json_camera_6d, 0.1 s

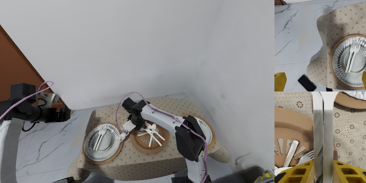R -21 221 751, -16 59 79, -70 -63 34, 20. L -394 120 572, -3 27 96, 100 -6 4, 94. Camera 795, -2 -69 -73
{"right": {"position": [-0.021, 0.221, 0.751], "rotation": [-0.700, 0.494, -0.515, -0.696, -0.634, 0.338], "gripper": 0.020}, "left": {"position": [-0.394, 0.120, 0.572], "rotation": [-0.072, -0.961, 0.267, 0.997, -0.063, 0.044], "gripper": 0.094}}

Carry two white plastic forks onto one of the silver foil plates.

{"right": {"position": [-0.071, 0.232, 0.758], "rotation": [-0.655, 0.500, -0.567, -0.722, -0.636, 0.273], "gripper": 0.016}, "left": {"position": [-0.394, 0.120, 0.572], "rotation": [-0.073, -0.961, 0.267, 0.997, -0.064, 0.044], "gripper": 0.094}}
